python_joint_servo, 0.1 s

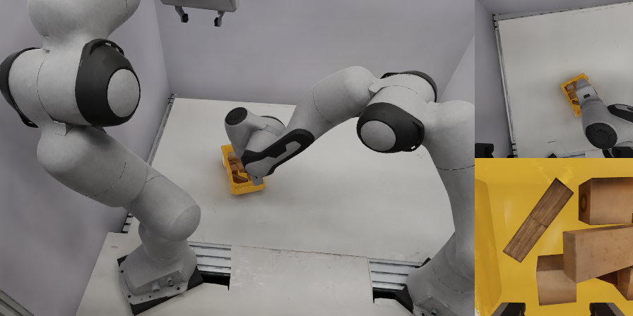R joints 7 43 3 -99 -22 135 11, 367 160 58, 16 -20 -97, 94 33 8, 42. L joints 24 -24 20 -111 8 88 39, 425 319 561, 0 -1 -100, -15 -99 1, 78. Camera -434 123 993, 67 8 -74, 11 -99 0
right.servo_j([0.117, 0.756, 0.047, -1.727, -0.391, 2.355, 0.185])
right.gripper.move(0.042)
left.servo_j([0.411, -0.417, 0.352, -1.931, 0.135, 1.536, 0.685])
left.gripper.move(0.078)

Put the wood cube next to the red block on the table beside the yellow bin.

right.servo_j([0.108, 0.760, 0.046, -1.746, -0.393, 2.390, 0.181])
right.gripper.move(0.043)
